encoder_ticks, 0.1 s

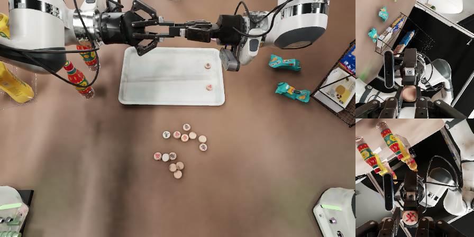R joints 26 14 8 -128 115 111 61, 427 1 309, -1 100 0, -86 -1 51, 30. L joints 19 21 -55 -129 -110 123 33, 425 14 311, 1 -100 0, 50 1 87, 24. Camera 0 0 700, 41 -2 -91, 0 -100 2
2344,2209,2136,592,3360,3313,2747,30,2266,2288,1420,577,800,3450,2425,24

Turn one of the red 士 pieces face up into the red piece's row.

2343,2204,2137,587,3359,3312,2748,0,2265,2288,1421,577,801,3450,2423,0
